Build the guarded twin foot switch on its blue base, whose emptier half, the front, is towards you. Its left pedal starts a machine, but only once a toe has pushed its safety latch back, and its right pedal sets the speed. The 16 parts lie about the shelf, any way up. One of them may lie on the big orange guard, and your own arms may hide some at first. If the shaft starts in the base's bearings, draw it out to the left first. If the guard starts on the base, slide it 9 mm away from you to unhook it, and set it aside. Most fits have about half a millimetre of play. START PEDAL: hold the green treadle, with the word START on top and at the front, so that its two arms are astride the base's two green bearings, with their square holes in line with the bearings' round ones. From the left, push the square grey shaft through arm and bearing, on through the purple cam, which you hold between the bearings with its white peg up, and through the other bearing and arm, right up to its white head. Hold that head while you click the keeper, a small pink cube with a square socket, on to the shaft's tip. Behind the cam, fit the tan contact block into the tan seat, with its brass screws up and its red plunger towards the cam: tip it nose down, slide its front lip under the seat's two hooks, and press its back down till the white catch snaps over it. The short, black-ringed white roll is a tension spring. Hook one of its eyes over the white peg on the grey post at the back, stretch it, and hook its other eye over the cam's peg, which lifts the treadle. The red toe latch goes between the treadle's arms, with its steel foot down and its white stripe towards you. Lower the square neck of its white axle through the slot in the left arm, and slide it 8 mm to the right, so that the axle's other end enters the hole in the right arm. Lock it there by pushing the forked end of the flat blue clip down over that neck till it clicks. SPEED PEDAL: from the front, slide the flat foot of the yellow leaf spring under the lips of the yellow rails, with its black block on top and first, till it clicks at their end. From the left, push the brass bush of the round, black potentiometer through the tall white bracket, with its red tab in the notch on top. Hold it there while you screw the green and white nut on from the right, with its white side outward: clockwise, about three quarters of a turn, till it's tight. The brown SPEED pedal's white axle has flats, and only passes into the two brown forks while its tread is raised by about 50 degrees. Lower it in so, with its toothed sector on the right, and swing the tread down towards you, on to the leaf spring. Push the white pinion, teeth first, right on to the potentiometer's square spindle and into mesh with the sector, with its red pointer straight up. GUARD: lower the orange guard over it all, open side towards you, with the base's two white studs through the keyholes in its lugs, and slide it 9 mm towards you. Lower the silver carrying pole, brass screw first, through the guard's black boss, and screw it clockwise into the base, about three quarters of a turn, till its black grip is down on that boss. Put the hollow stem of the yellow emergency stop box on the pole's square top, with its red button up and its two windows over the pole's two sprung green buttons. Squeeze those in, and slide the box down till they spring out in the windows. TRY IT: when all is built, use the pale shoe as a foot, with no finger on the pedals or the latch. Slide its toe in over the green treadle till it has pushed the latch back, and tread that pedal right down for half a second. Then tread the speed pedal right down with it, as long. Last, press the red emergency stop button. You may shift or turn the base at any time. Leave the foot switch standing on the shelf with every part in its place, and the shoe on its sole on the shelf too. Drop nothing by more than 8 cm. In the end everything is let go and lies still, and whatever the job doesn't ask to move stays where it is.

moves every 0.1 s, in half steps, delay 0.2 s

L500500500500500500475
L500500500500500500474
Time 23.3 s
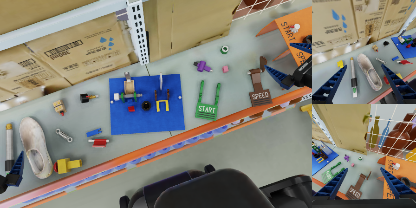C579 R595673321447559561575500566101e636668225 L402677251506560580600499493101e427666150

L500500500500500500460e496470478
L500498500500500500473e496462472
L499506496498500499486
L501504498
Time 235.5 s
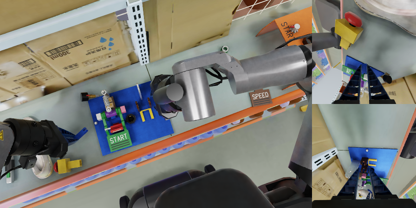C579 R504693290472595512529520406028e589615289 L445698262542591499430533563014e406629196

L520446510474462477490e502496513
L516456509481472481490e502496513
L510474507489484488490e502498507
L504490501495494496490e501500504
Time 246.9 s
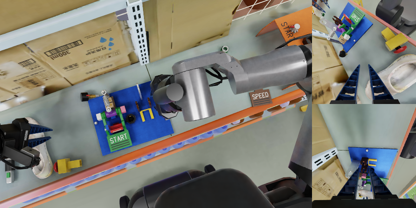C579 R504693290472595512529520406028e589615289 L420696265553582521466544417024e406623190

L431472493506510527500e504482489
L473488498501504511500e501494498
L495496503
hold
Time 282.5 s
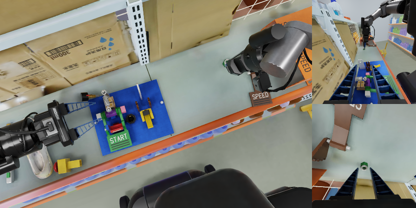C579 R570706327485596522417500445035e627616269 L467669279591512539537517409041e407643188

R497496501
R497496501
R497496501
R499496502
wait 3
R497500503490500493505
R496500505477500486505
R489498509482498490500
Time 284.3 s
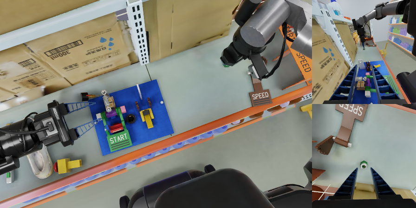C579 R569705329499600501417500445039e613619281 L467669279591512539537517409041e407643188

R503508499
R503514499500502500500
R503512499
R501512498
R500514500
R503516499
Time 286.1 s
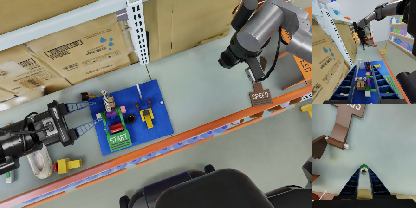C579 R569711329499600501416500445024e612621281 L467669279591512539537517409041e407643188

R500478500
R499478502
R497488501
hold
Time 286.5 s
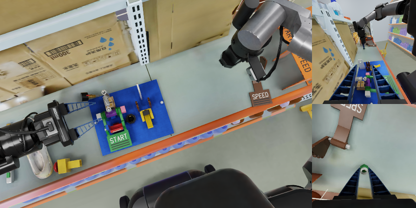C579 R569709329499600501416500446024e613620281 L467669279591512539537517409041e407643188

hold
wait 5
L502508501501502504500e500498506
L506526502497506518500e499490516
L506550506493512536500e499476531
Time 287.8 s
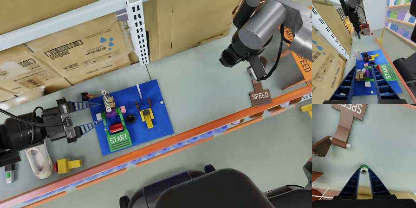C579 R569708329499600501416500446024e613620281 L467681280586540531524521405041e407638194

L434528538505502556500e506450527
L439512533505498544500e506460521
L459502525506498529500e503474509
L484498510503500511500e501488504
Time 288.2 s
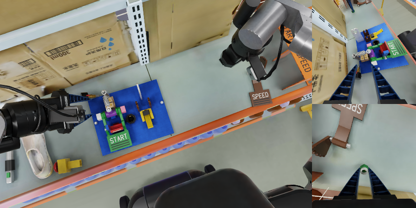C579 R569708329499600501416500446024e613620281 L454691287560574530511530405041e407628201

hold
hold
hold
hold
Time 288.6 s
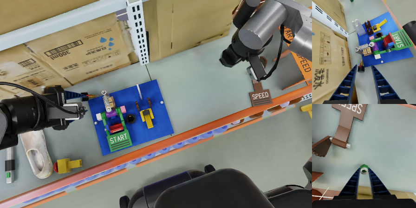C579 R569708329499600501416500446024e613620281 L452691288557576531510531405041e408626202

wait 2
L495508503503500505500e500496500
L484526510505498518500e503488503
L474542515508498534500e504478508
L471542518513502540500e506470508
L474534517518506537500e507468504
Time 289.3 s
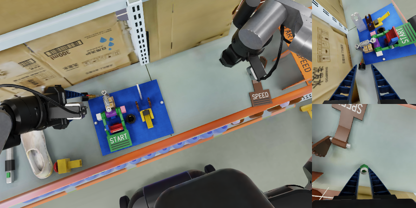C579 R569708329499600501416500446024e613620281 L449694290549580534508535407041e408624202

L481522513516506530500e506472502
L489512507511504518500e504482501
L497502503504504508500e502492501
hold
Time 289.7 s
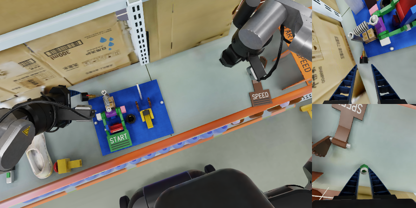C579 R569708329499600501416500446024e613620281 L444700293529585543496546411041e409619203

hold
L504500501
L504500501
hold
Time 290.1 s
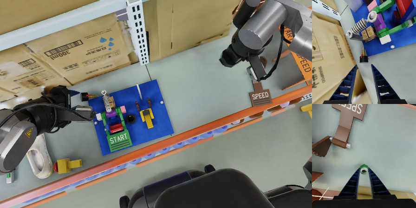C579 R569708329499600501416500446024e613620281 L443700293529586543495546411041e409618203

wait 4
L503506503506502500506
L504514508510506501506
L503520503504504499500
L504520501
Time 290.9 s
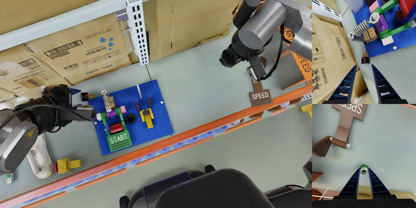C579 R569708329499600501416500446024e613620281 L444701295529584545493549413045e409618204

L505518504
L501514503
L501514503
L501514503
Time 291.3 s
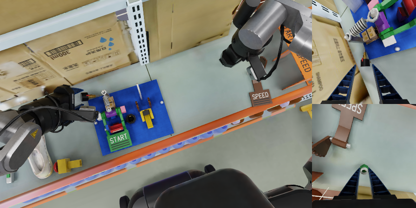C579 R569708329499600501416500446024e613620281 L445704296530584546493550414047e409620205

L502514501
L501512503
L501512503
L500510500
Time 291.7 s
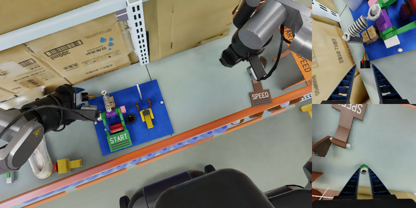C579 R569708329499600501416500446024e613620281 L446705297530584546493550414047e410621206

L499508497499500502460
L499506497499500502460
L503502499500500500467
L503502499500500500471
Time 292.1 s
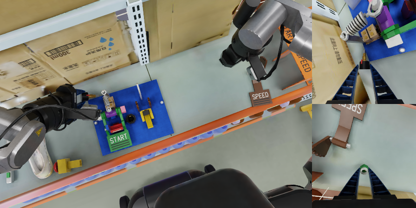C579 R569708329499600501416500446024e613620281 L446706297530584546493550413032e410621207

L503502499500500500471
L501502498500500500471
L501490498
L501478498
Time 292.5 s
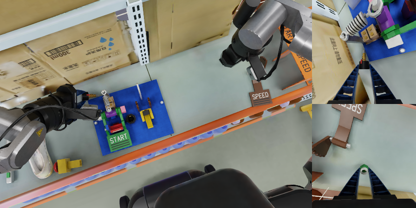C579 R569708329499600501416500446024e613620281 L446706297529584546493550413030e410621207

L500478500
L501490503
L500498500
hold
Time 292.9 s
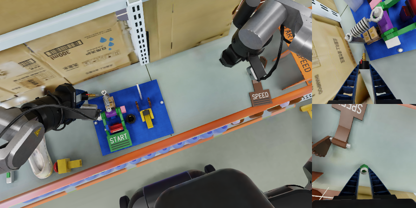C579 R569708329499600501416500446024e613620281 L446704297529584545493549413030e410620206

hold
L501470498501500498490e499490489
L505402491502496494490e498466466
L512324474504494493490e499440437
L526280445506496494490e504430413
L533286414506500495490e510440402
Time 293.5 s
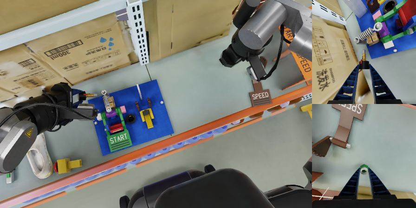C579 R569708329499600501416500446024e613620281 L447691294531584545496548413030e410616201

L532328405504504499490e511458411
L522396431e508478440
L509458471e504492474
L502490494
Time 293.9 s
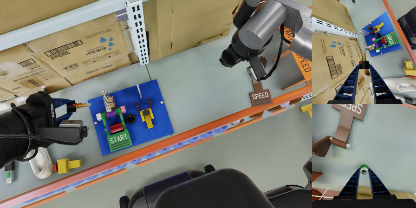C579 R569708329499600501416500446024e613620281 L453654278533582546497550413030e411605185

hold
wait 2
L503506505e499500502
L509520519501498496490e498504512
L517542539503496490490e496510526
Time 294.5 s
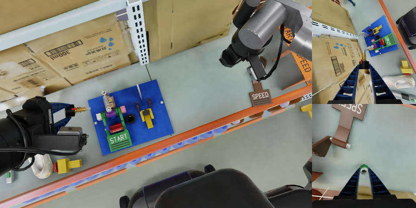C579 R569708329499600501416500446024e613620281 L453651276533582547497551414030e411604183

L526566552502494486490e492516539
L535586555500494481490e493524550
L546596554500494479490e493530555
L552604548501494477490e493538555
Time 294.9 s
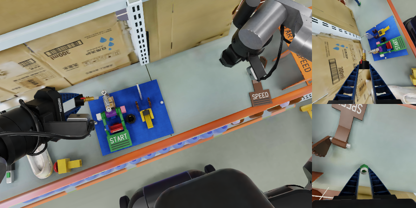C579 R569708329499600501416500446024e613620281 L458660285538578551504553415030e410607188

L558604537500496475490e494544553
L559602525500496475490e496546547
L556590515500494475490e498546539
L554576502498496479490e499542531
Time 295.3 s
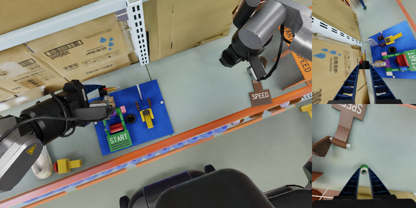C579 R569708329499600501416500446024e613620281 L469678295548569554516553417030e409614199

L543556497499498483490e499534523
L526534496499500489490e500522513
L509516497e501510504
L503506499
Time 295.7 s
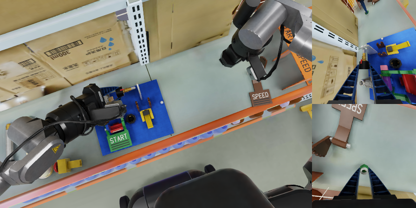C579 R569708329499600501416500446024e613620281 L479692296556561555526550418030e409621205

hold
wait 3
R498498485497498503490e508500494
R493490450490494512490e529496480
R491480407484490518490e552492462
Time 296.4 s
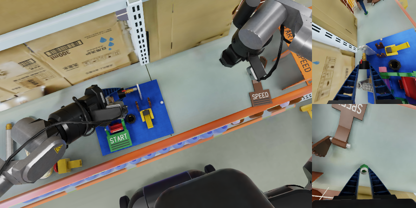C579 R568708328498600501416499445024e615619279 L479692296557561555526550417030e409622205

R495470387483488520490e562488450
R498466392484488516490e555486450
R502476425491492510490e534488465
R502492467497496503490e516494484
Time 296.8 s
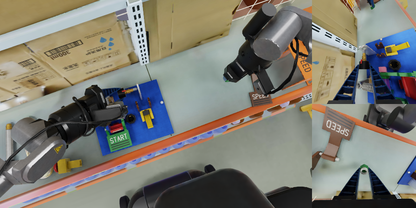C579 R566702308486598489422482440024e623618273 L479693296557561555527550417030e409622205

R502500492
hold
hold
hold
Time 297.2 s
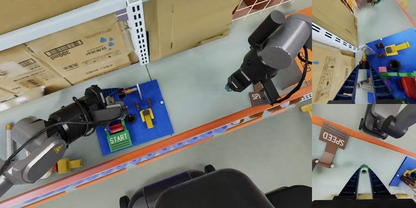C579 R567701304484598487424480439025e625617271 L479693296557561555527550417030e409622205

hold
R489504496497498503490e496506507
R458508493489492513490e485520521
R415512484481484526490e472542535
R376514474475480540490e458566546
R348510465467480557490e452590546
R333498464463486570490e447612536
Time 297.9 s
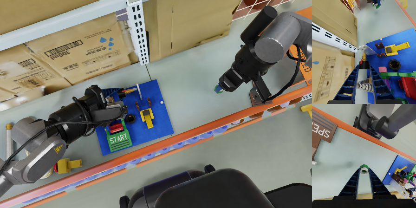C579 R554702302473593477433464435025e622623274 L479693296557561555527550417030e409622205

R333484471461496578490e445630521
R349470486461508584490e448638500
R378466508464520583490e454634479
R415470532468532576490e461622465
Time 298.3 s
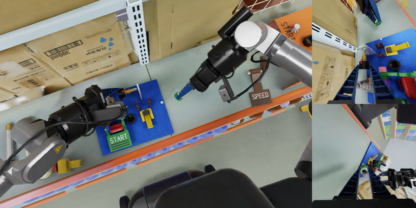C579 R517697295429552452476419447024e610648280 L479693296557561555527550417030e409622205

R449480543471536564490e467604458
R478492543477532545490e475578461
R493500529485522527490e483546474
R498500514495510511490e495518488
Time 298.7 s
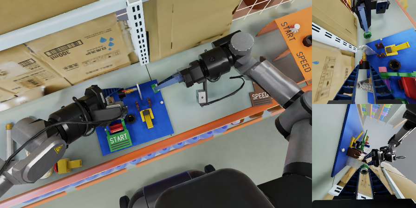C579 R504692302408509463505407464024e604667275 L479693296557561555527550417030e409622205

hold
hold
hold
hold
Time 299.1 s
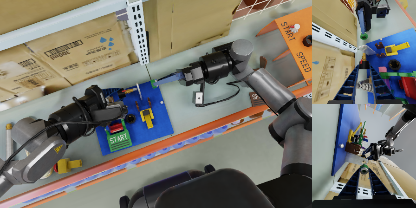C579 R504692304405500469511406467024e602672272 L479693296557561555527550417030e409623205

L502500501503500497490
L503500499504500493490
L508500500
L509500505
L515498505
L513496504
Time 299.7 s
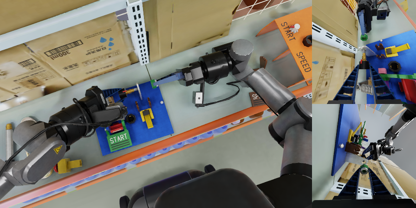C579 R504692304405500469511406467025e602672272 L480693296558559556528550418030e409624205

L511496505
L511496505
L509496505
L509496505
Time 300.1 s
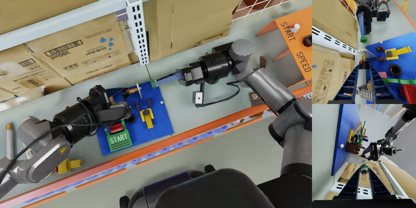C579 R504692304405500469511406467025e602672272 L483693297558559556529550418030e410623207

L509498505
L509496505
L510496503
L509496505
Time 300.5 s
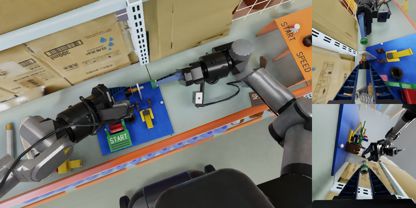C579 R504692304405500469511406467025e602672272 L484693298558559556528550418030e410622209

L509498505
L511498504
L513498504
L514496502
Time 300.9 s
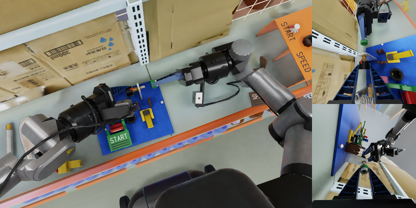C579 R504692304405500469511406467025e602672272 L485693298558559556529550418030e411621210

L514496502
L506498502
hold
hold
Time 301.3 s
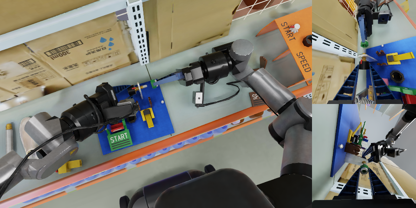C579 R504692304405500469511406467025e602672272 L487693299558558556528550418030e412620212

hold
L501498498498498506490
L501498498495494511490
L498496499496494513490
L498496499496494513490
L502498501498498508490
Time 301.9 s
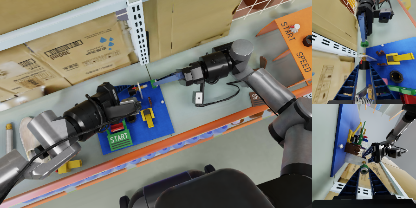C579 R504692304405500469511406467025e602672272 L487693299554562557529549418030e413619213

L508498502
L508500502
L508500502
L508500502
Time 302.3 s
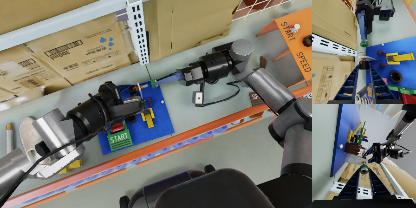C579 R504692304405500469511406467025e602672272 L488692299550565556528549418030e413618215

L508500502
L507500504
L508500502
L508500502
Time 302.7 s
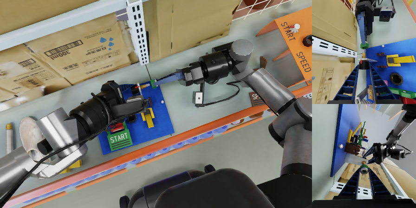C579 R504692304405500469511406467025e602672272 L489692299550566557528550418030e414619216

hold
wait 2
R497500501499502502490
R497500503499506502490
R492500498
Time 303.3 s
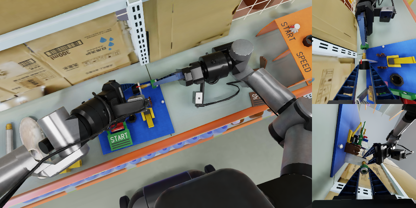C579 R503692304405500470511406467025e602672272 L490692300550566557528550418030e414619216

R492500493
R489500495
R491502495
R490502493
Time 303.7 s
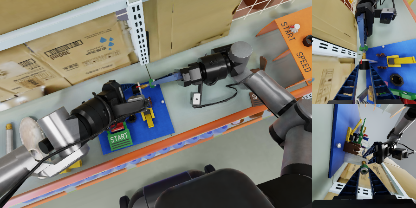C579 R502692304404499472510406467025e603673271 L490692300550566557528550418030e414619216

R489500495
R489498495
R491500495
R491498495
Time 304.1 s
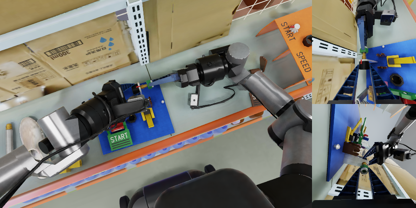C579 R500692304404499472510406467025e602673271 L490692300550566557528550418030e414619216

R493498496
R493498496492498498490
R490500497485498495490
R492498498490500497490
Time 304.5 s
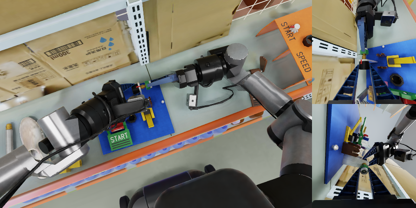C579 R499692303404499472510406468025e602673271 L490692300550566557528550418030e414619216

R492500498490500497490
R493500496485500495490
R494500498452500487490
R498500499423498478490
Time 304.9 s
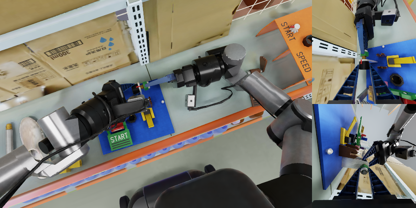C579 R497692303404499472507403478025e601673271 L490692300550566557528550418030e414619216

R499500497416498474490
R499500497416498474490
R499500497416498474490
R499500497416498474490
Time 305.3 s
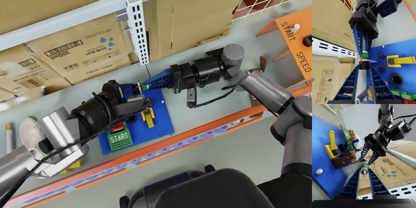C579 R497692302404499472492406533024e602670273 L490692300550566557528550418030e414619216

R499500497416498474490
R499500497415498476490e499496504
R499500497415498476490e499496504
R499500497415500476490
